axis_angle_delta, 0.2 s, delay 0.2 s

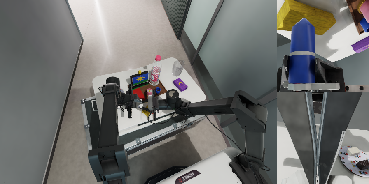R 438 80 99, 43 88 -22, 88 -35 32, 22. L 436 82 135, -2 -71 -71, 88 -35 33, 0. Camera 142 209 709, 52 -20 -83, -37 -93 0

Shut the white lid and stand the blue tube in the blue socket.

right position: 0.1 0.0 0.3; rotation: 0.39 -0.92 -0.06 0.9; gripper: 0.0
left position: -0.1 0.8 1.1; rotation: 0.90 -0.35 0.27 1.6
